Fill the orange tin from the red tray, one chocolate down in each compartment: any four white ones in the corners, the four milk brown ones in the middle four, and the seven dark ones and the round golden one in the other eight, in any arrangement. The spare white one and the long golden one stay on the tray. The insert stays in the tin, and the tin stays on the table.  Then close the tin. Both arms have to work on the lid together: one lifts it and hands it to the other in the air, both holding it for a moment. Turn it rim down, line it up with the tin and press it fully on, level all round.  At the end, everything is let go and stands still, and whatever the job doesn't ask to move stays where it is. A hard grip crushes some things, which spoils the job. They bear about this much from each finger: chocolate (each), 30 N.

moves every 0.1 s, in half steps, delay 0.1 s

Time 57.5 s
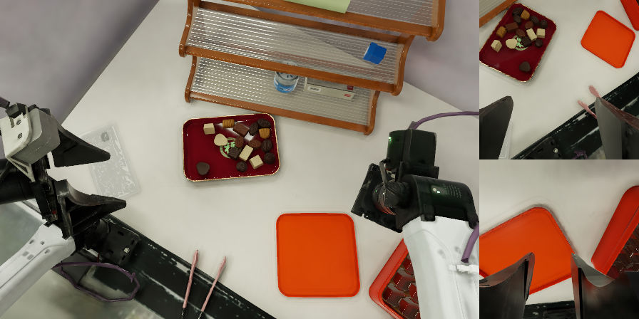C574 R569663270522596515590486459037 L458613278584544532545476414087

R410494552518482506500
R410496556518482506500
R411502561516482507500
R408506560515482505500
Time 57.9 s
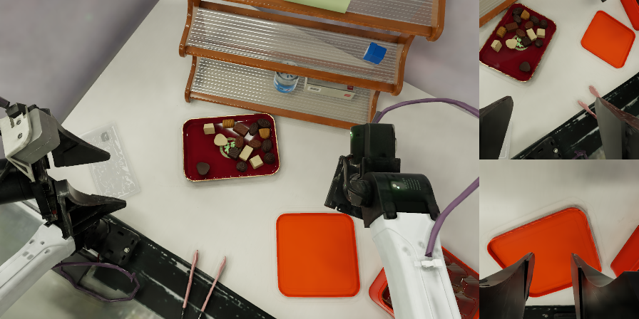C574 R556663275519596521594489467037 L458613278584544532545476414087

R408508560513482506500
R407508558514482508500
R407506558514482508500
R407506558516482507500
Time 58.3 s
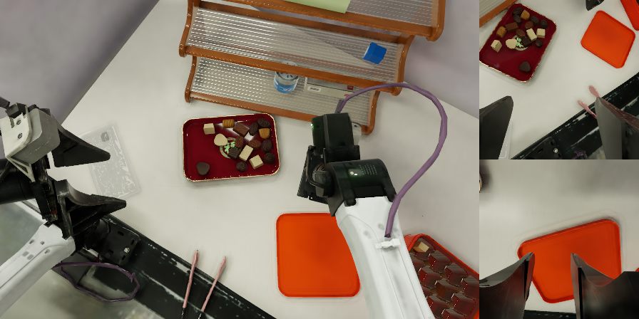C574 R543665282515596525597492475037 L458613278584544532545476414087

R406506557514482508500
R404506558514482508500
R403506556514482508500
R403508556514482508500
